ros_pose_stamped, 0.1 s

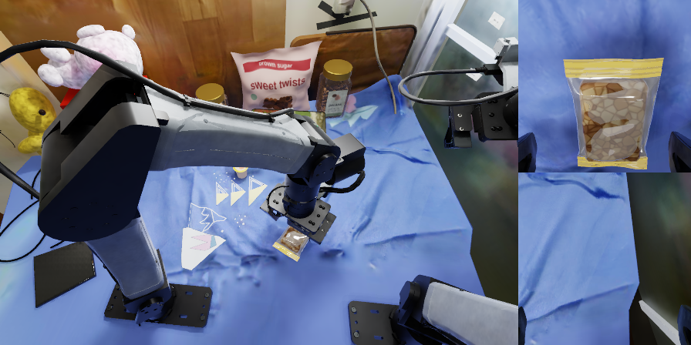R 236 -310 237, 38 -13 -92, -6 -99 11, 98. L 163 -28 43, -1 2 -100, -50 -87 -1, 85. Camera -76 -2 542, 60 10 -79, 10 -99 -5
right_pose: {position: {x: 0.2363, y: -0.3102, z: 0.2375}, orientation: {x: 0.979, y: -0.017, z: 0.196, w: 0.061}}
right_gripper: {position: 0.0975}
left_pose: {position: {x: 0.1634, y: -0.0276, z: 0.0427}, orientation: {x: -0.966, y: 0.259, z: 0.005, w: 0.007}}
left_gripper: {position: 0.0851}

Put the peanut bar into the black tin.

right_pose: {position: {x: 0.2365, y: -0.3102, z: 0.2375}, orientation: {x: 0.978, y: -0.018, z: 0.197, w: 0.061}}
right_gripper: {position: 0.0982}
left_pose: {position: {x: 0.1622, y: -0.0268, z: 0.0441}, orientation: {x: -0.966, y: 0.258, z: 0.005, w: 0.006}}
left_gripper: {position: 0.0853}
